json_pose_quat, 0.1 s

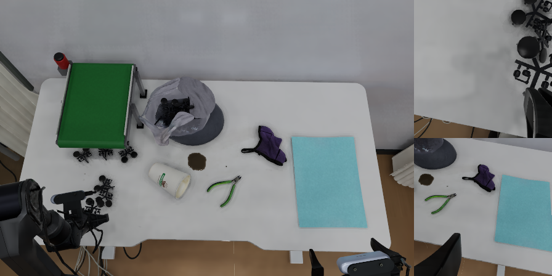R 90 -286 355, 75 9 -66, 16 -99 5, 125. L 202 348 100, 36 9 -93, 19 -98 -2, 4. Camera 43 -4 1116, 37 0 -93, 0 -100 -1
{"right": {"position": [0.090, -0.286, 0.355], "rotation": [0.011, -0.907, -0.085, -0.412], "gripper": 0.125}, "left": {"position": [0.202, 0.348, 0.100], "rotation": [0.026, -0.978, -0.093, -0.184], "gripper": 0.004}}

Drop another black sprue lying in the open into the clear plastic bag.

{"left": {"position": [0.191, 0.346, 0.103], "rotation": [0.025, -0.981, -0.097, -0.166], "gripper": 0.000}}
